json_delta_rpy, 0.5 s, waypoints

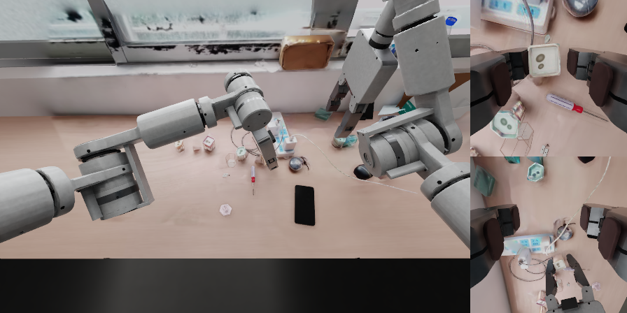R 578 -352 201, 0 -2 -100, -100 0 0, 101. L 526 -136 31, 13 -28 -95, -94 -34 -3, 66. Base. Head 0 58. Camera 65 -1 794, 53 0 -85, 0 -100 0

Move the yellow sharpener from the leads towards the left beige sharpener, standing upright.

{"right": {"position": {"x": -0.1, "y": 0.1, "z": 0.0}}, "left": {"position": {"x": -1.6, "y": -0.4, "z": -2.8}, "rotation": {"roll": -0.1, "pitch": 0.4, "yaw": -0.2}, "grip": 0.42}, "base": {"forward": 0.0, "left": 0.1, "turn_left": 0.0}}
